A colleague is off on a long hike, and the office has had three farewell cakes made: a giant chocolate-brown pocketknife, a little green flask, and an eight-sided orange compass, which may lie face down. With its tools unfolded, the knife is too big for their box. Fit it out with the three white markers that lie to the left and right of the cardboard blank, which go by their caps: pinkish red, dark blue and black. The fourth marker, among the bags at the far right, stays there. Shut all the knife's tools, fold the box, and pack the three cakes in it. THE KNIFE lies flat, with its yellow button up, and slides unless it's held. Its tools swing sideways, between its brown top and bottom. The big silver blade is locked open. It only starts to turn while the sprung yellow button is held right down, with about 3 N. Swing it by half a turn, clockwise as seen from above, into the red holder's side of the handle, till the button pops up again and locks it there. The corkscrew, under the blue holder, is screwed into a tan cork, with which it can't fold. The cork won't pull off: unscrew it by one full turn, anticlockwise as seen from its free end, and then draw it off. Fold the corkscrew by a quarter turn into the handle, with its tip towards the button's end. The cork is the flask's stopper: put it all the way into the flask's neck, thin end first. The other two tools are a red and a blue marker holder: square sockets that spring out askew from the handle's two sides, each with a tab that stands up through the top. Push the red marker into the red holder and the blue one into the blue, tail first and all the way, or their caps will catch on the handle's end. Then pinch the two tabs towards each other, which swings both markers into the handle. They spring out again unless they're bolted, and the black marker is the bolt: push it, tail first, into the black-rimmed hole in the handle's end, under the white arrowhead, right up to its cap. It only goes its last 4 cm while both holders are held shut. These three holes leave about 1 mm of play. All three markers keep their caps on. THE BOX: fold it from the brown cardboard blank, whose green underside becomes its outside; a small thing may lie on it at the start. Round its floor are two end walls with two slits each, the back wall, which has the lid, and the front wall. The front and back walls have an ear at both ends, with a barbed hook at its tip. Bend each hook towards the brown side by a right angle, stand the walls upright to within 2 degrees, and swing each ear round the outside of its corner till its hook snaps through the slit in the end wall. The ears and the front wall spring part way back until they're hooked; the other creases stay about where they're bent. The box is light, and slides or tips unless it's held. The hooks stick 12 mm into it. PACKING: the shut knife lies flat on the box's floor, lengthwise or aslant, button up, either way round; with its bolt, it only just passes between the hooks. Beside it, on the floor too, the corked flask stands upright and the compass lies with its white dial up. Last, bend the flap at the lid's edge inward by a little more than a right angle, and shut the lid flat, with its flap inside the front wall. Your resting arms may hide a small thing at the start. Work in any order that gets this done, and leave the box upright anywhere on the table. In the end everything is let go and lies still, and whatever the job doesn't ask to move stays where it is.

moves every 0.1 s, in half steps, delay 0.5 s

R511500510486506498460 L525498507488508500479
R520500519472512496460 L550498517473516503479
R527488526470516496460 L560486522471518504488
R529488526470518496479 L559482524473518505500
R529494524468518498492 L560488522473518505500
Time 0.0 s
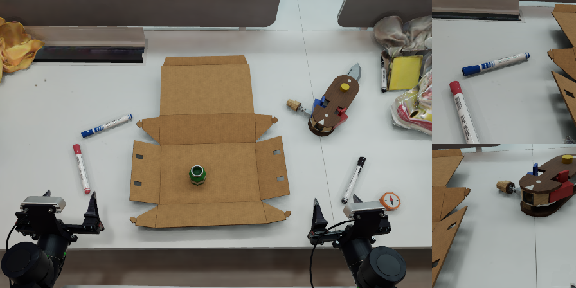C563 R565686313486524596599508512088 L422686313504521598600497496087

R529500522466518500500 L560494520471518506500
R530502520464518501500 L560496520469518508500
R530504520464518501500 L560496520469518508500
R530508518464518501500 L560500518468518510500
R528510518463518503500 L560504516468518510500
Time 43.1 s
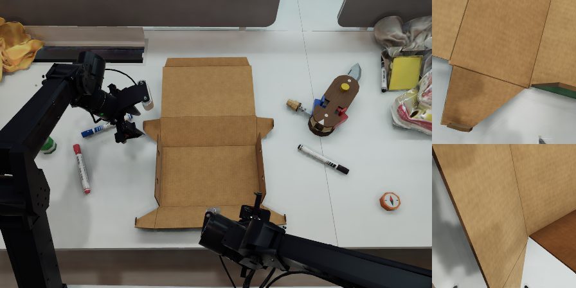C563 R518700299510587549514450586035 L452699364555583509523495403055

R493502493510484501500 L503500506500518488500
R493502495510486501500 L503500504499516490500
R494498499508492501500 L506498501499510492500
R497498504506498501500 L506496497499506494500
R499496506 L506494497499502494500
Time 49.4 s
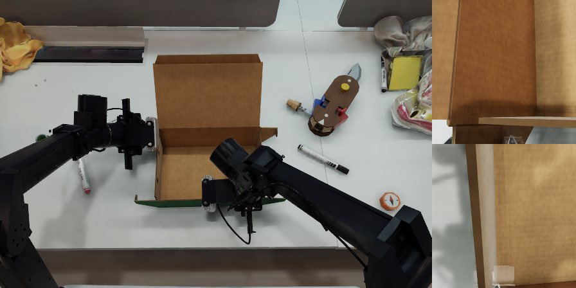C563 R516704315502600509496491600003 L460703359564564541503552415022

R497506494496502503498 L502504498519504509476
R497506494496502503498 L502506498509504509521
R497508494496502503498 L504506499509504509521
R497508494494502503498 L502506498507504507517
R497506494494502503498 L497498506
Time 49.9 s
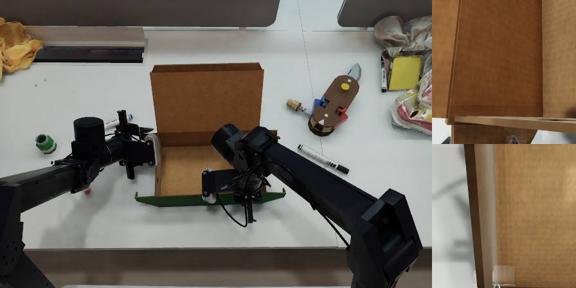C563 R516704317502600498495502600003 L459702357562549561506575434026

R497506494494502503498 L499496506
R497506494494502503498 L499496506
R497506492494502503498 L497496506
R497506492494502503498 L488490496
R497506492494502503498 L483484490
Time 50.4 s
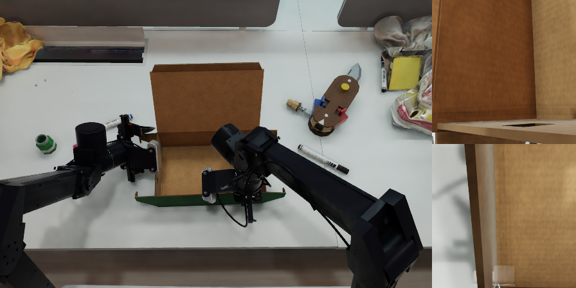C563 R516704317502600499495501600003 L460703356563549561500577437046

R497506492494502503498 L483482488
R497506492494502503498 L487484488
R497506492494500501498 L489488489
R497506492 L491488491
R497506492 L491490491
R497506492 L491488493
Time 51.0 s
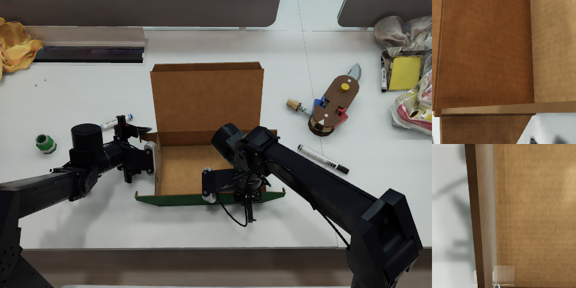C563 R516704317502600499496501600003 L458701354562549561501578437046

R497506492 L491488493
R497506492 L497492496
R497506492 L498496500
R497506492
R497506492 L500496502
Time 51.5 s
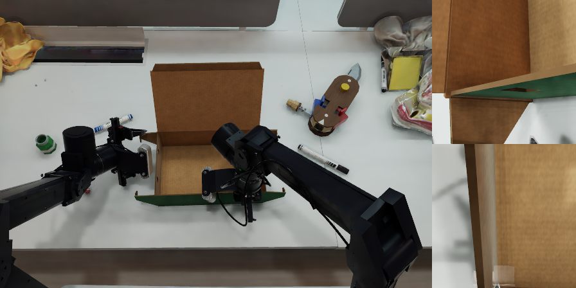C563 R516704317502600498496502600003 L455699352562549561501578437046

R497506492 L500496502
R497506492 L500496502
R497506492 L500496502
R497506492 L500496502
R497506492
R497506492
R497506492 L498492502484500496460
R497506492 L494486501471500494460
R497506492 L492486501461502493469
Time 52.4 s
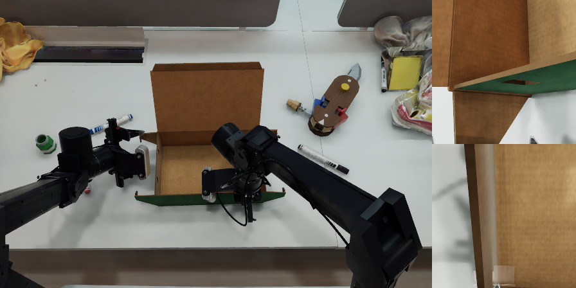C563 R516704317502600498496502600003 L455698351562549561501578438046

R497506492 L492494499457502492488
R497506492 L494500501455502492500
R497506492 L494502501453504492500
R497506492 L494502499453504492500
R497506492 L494500497454504494500
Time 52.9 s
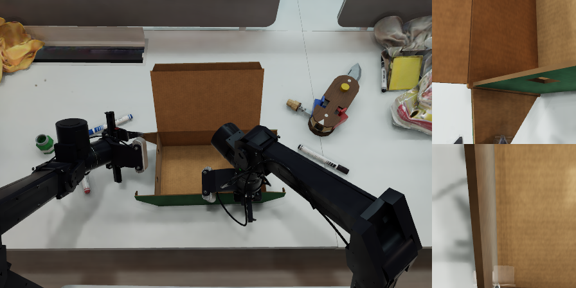C563 R516704317502600498496502600003 L454695353564554555502570429000

R497506492 L496500499454504494500
R497506492 L496498499457504492500
R497506492 L499502492471504494500
R497506492 L499500492472504496500
R497506492 L500496498470504496500
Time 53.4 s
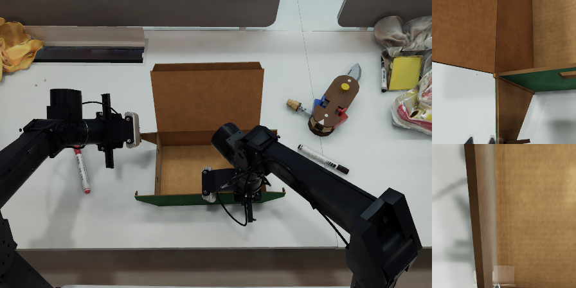C563 R516704317502600498496502600003 L452693356567564537504547412000

R497506492 L498496498471502494500
R497506492 L499496494471502494500
R497506492 L499494496469504494500
R497506492 L499494496469504494500
R497506492 L500500488478502495500
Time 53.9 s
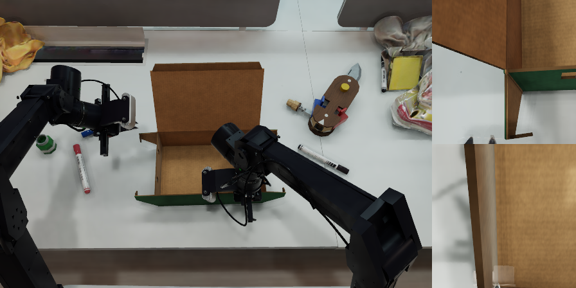C563 R516704317502600498496502600003 L450691359570569518504522403000

R497506492 L502500486488502498500
R497506492 L505498491494502499500
R497506492 L503500492
R497506492 L503502492
R497506492 L503502492
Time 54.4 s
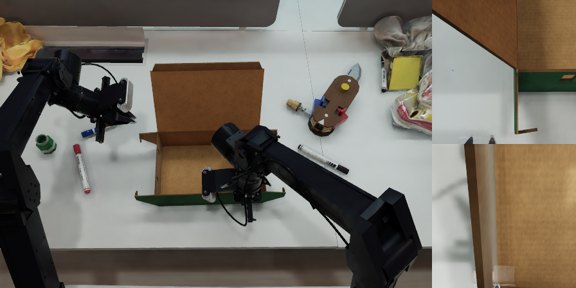C563 R516704317502600498496502600003 L449690360572569505503503400000

R497506492 L503502492
R497506492 L503502492
R497506492 L503502492
R497506492 L503502492
R497506492 L503502494
R497506492
R497506492
R497506492
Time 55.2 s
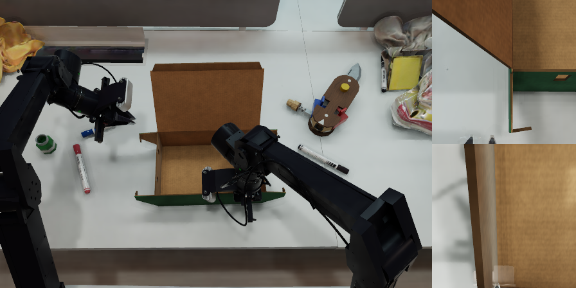C563 R516704317502600498496502600003 L449690360572569504503502400000

R497506492
R497506492 L509520505
R497506492 L519540511
R497506492 L524554513
R497506492 L524556515
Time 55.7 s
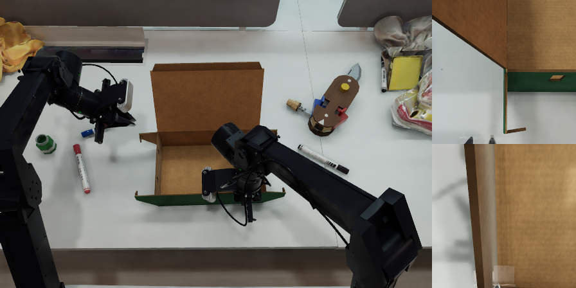C563 R516704317502600498496502600003 L449690359572569502503501400000

R497506492 L514534486
R497506492 L506514456
R497506492 L509494449
R497506492 L518492458
R497506492 L529496467
R497506492 L531498476
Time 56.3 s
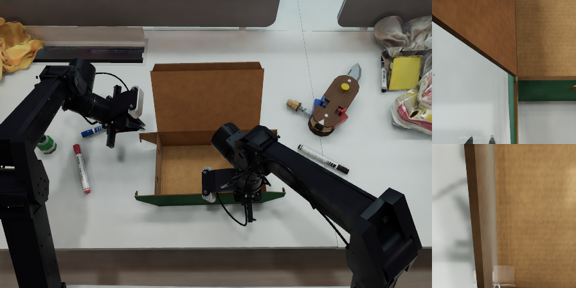C563 R516704317502600498496502600003 L454700360573569501501500400000

R497506492 L544498486
R497506492 L560498490
R497506492 L545496494
R495506493 L531494492
R491506495 L524492489497504494500
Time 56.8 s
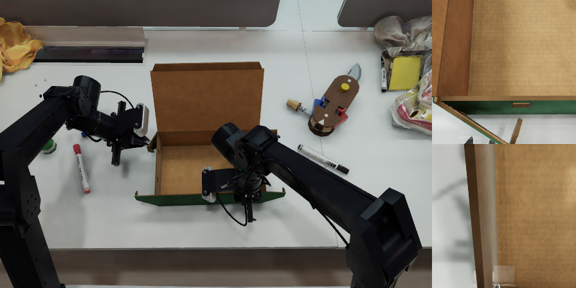C563 R516704317502600498496502600003 L459701350573569502502502400000

R491506495 L524492489499504494500
R491506495 L498468488499504494500
R491506495 L474444486499504494500
R491506495 L465430461499504494500
R491506495 L462436438
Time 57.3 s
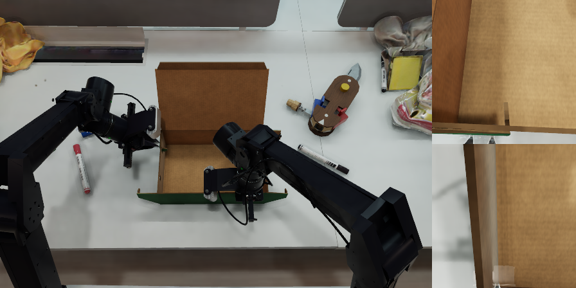C563 R517704317503600497498503600003 L463701350570571504504502400000

R491506495 L476466420
R491506495 L486490422
R491506495 L488502424
R491506495 L492500455
R491506495 L492500457
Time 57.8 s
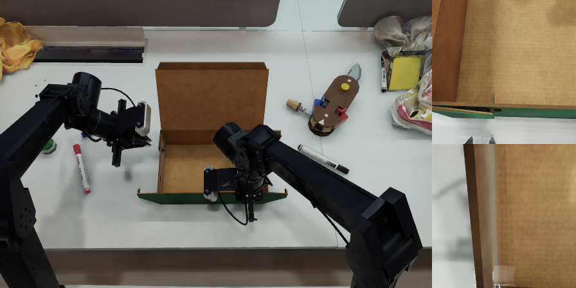C563 R517704317503600497498503600003 L458691343572569502502501400000

R491506495 L489504442
R491506495 L487502428
R491506495 L492500453
R491506495 L492502453
R491506495 L490504440
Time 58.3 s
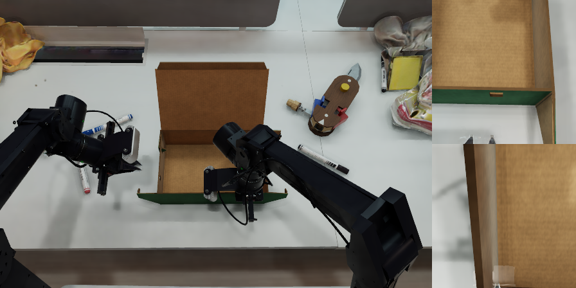C563 R517704317503600497498503600003 L456690327572569501501500400000

R491506495 L487502428
R491506495 L492502451
R491506495 L503522480
R491506495 L512542500
R491506495 L518552504
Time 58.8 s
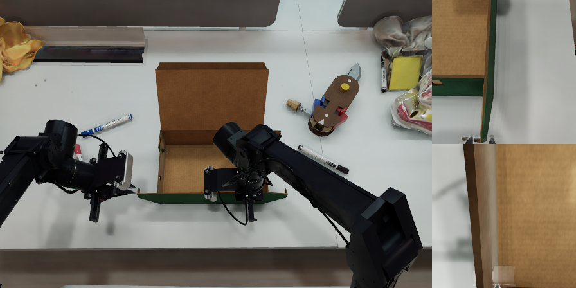C563 R517704317503600497498503600003 L454690312572569502502501400000

R491506495 L517552508
R491506495 L509532538
R491506495 L501514567
R491506495 L497502566
R491506495 L505502551
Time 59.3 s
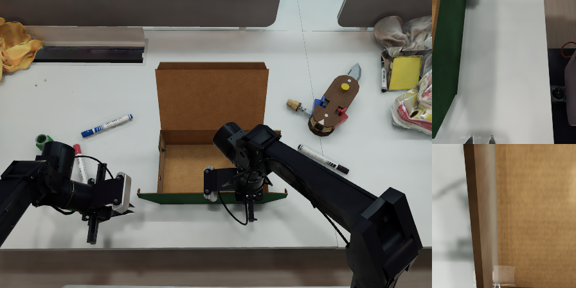C563 R517704317503600497498503600003 L455696306572569501501501400000

R491506495 L514504544
R491506495 L523504539
R491506495 L526502534
R491506495 L539502523
R491506495 L554500519
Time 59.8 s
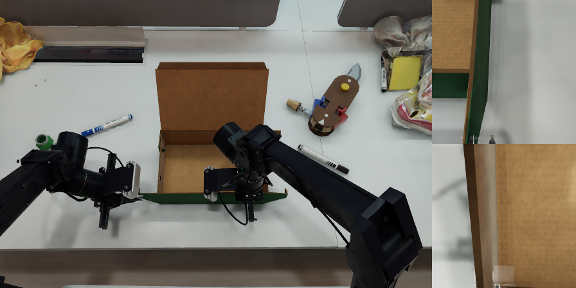C563 R517704317503600497498503600003 L457700317573569502501501400000

R491506495 L539500511
R489506492 L521498507
R485506492497498506498 L518494502503500492500
R485506492497498506498 L518494502503502492500
R485506492497498506498 L492468515503504492500
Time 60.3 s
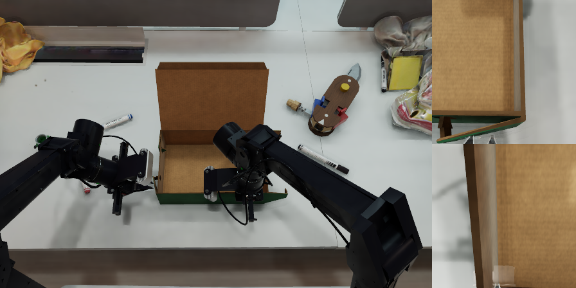C563 R517704317503600497498503600003 L464701323571570501501501400000

R485506492497496506498 L464442526503504492500
R485506492497496506498 L458444529503502494500
R485506492497498506498 L467474518
R485506492497498506498 L480490514
R485506492497498506498 L484490514
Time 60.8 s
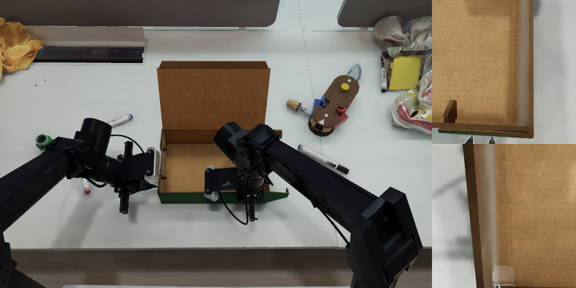C563 R518704317504600498498503600003 L464700324570571502503500400000

R485506492497496506498 L486490512
R485506492497496506498 L489492511
R485506492497498506498 L491494509
R485506492497498506498 L491494509
R485506492497498506498 L490492511
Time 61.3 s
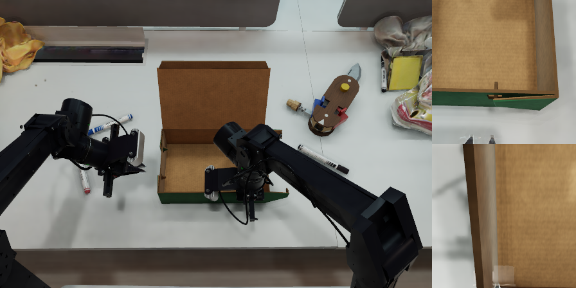C563 R518704317504600498498503600003 L457692330572570502502501400000

R485506492497496506498 L491494509
R485506492497496506498 L496498503
R485506492497498506498
R485506492497498506498
R485506492497498506498
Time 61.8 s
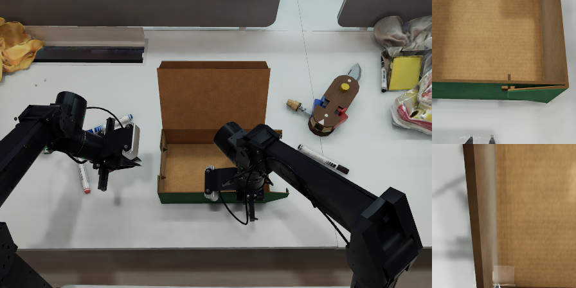C563 R518704317504600498498503600003 L455690333572570502502501400000

R485506492497496506498
R485506492497496506498
R485506492497498506498
R485506492497498506498
R485506492497498506534 L524500485499500504540
R485506492497496506534 L549498468499500508540
R493498495499496504524 L557496463500500512533
R498462498502498502505 L550502470500498514514
R500432498 L548508470500496516500
R500412498 L553508469500496516500
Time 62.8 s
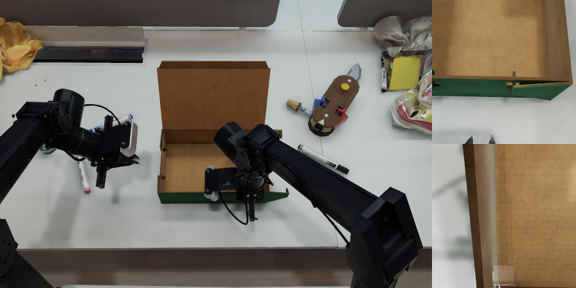C563 R517705317502600496498504600012 L456690332572570502502501400011

R503442494 L530504484500496512500
R517468492499498508465 L532508484502496512500
R527476495499500520465 L544512475502496514500
R528472500503500525479 L552512471502498512500
R532476500506498531500 L526528489503494508500
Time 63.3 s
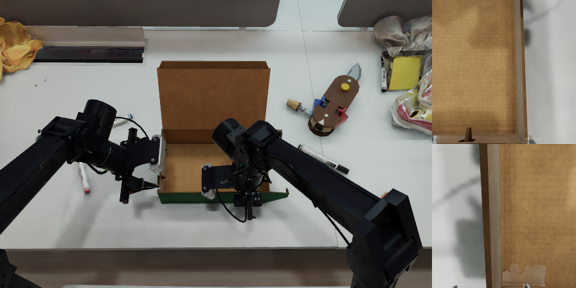C563 R515697317500600497498503600035 L471689322566575499499500400044

R537480497505496537500 L506544503503494506500
R541482497505496541500 L497554510503494504500
R541486495507496541500 L497556510504496503500
R540488491506496543500 L499534510506498503460
R540488491506496543500 L498512512506498503460
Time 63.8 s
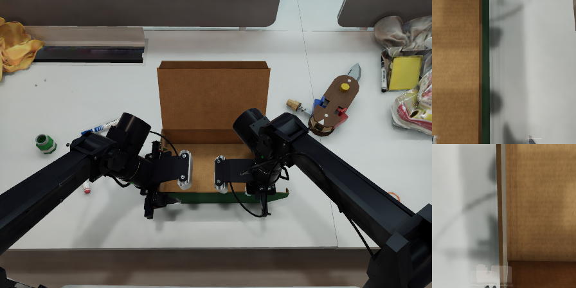C563 R521693315487599495499505600000 L480692316561579498498499400044

R533490492507496539500 L499506510506498503470
R527490492508494533500 L497508508504498503490
R521488493507494527500 L497510506
R511488495506494519500 L497510506
R507490493504496515500 L497510506
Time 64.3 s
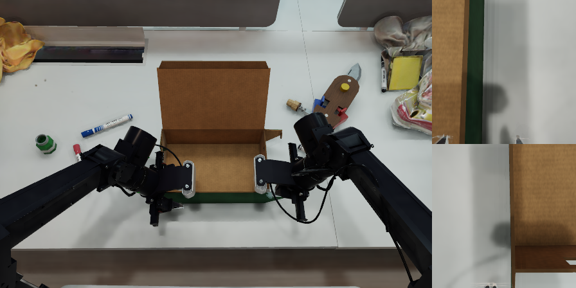C563 R533691314456590497500503600000 L480702316560580499499499400010

R509492493502498514500 L497510506
R511492493502498514500 L497510506
R509492491502496514500 L497510506
R509494491502496514500 L497510506
R509494491502498514500 L497510506
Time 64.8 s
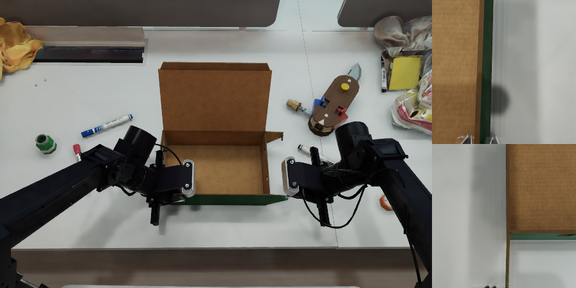C563 R539691313440580499499500600000 L480702316560580499499499400003

R505494493500498512500 L497510506
R501492494501498506500 L497510506
R497492496 L497510506
R497492496 L497510506
R497492496 L497510506
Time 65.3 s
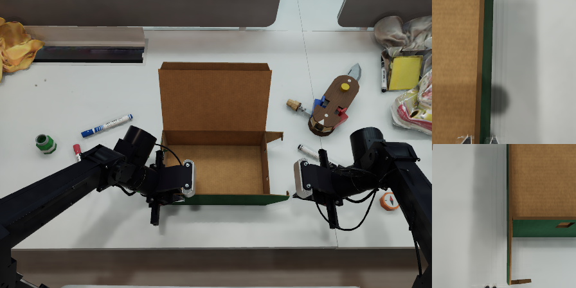C563 R542691313433574501500499600000 L480702316560580499499499400003

R496492497 L497510506
R497492496 L497510506
R497492496 L497510506
R496492497 L497510506
R496492497 L497510506
R496492497 L497510506
R497492496 L497510506
R496492497 L497510506
R496492497 L497510506
R496494497 L497510506
R496494497 L497510506
R496494497 L497510506
R496494497 L497510506
R496494497 L497510506
R496494497 L497510506
R496494497 L497510506
R498496498 L497510506
L497510506
L497510506
L497510506
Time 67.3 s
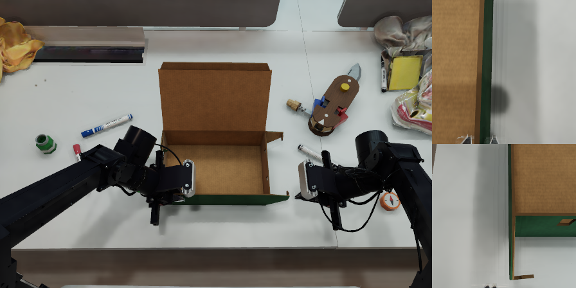C563 R543691312431572501499499600000 L480702316560580499499499400003

R493518495 L497510506
R483538492 L497510506
R479550493500502502500 L497510506
R480552497 L497510506
R490532531 L497510506
R498512562 L497510506
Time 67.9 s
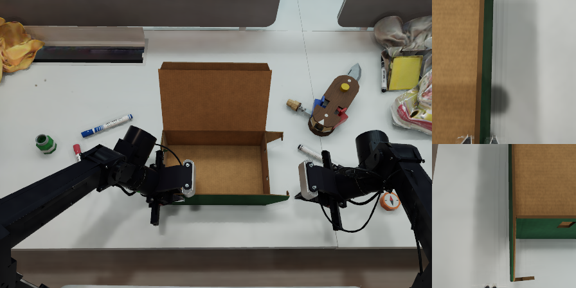C563 R542691312431572500499499600000 L480702316560580499499499400003

R491500567 L497510506
R481500554 L497510506
R473500539 L495510505
R471500533 L495510505
R463502523 L497510504
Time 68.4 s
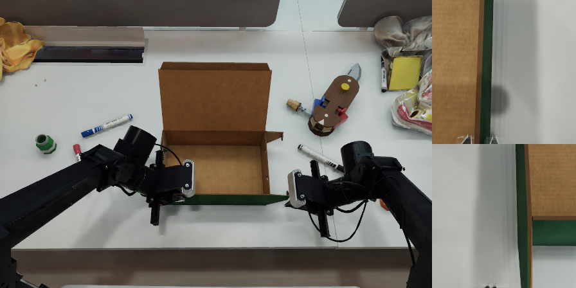C563 R539700315430571500499499600000 L480702316560580499500499400003

R455500518 L497510504
R468500512 L495510505
R481498508 L497510504
R481494504 L500510502
R483494504501498506500 L500510502
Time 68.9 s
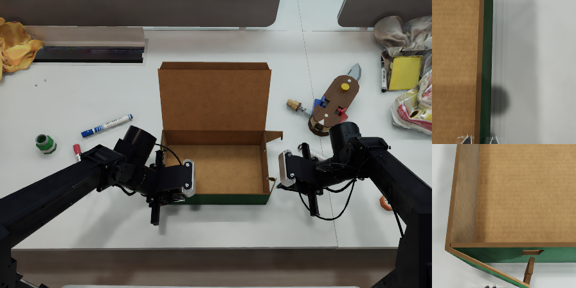C563 R533700323430571499499500600000 L480702316560580499500499400003

R508470503501498506500 L500510502
R530446502501496506500 L500510502
R537434529501498506500 L500510502
R535440555 L500510502
R521468569 L500510502
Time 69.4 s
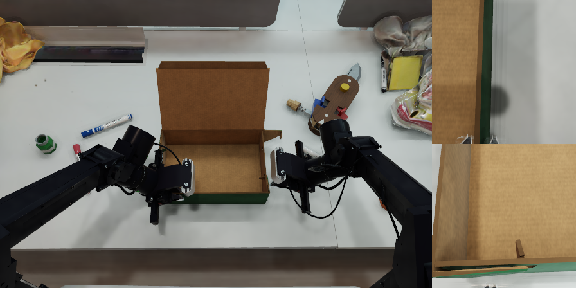C563 R531701324432573501501500600000 L480702317560580500501499400003

R513492568 L500510502
R509504570 L500510502
R508502547 L500510502
R508502549 L500510502
R508502562 L500510502
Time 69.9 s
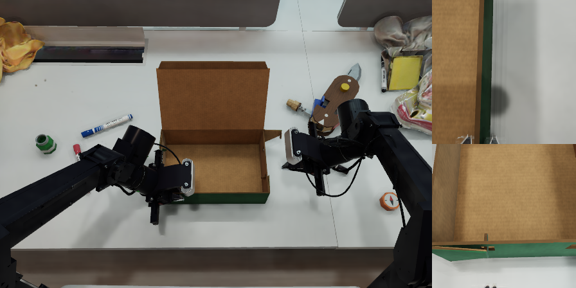C563 R538689334430571501500499600000 L480702317560580500501499400003

R510504576 L500510502
R508502547 L500510502
R508502545 L500510502
R508500562 L500510502
R510504574 L500510502
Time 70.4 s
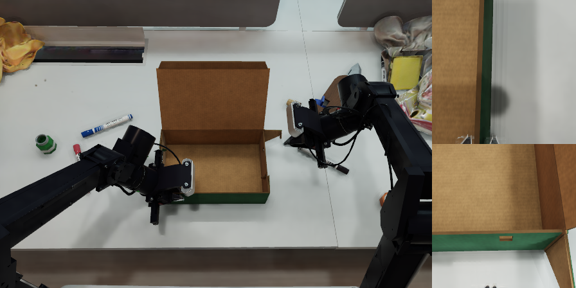C563 R539689349430571501500499600000 L480702317560580500501499400003

R508504545 L498510502
R498522512 L500510502
R488540498 L500510502
R484552500 L500510502
R479546503 L500510502
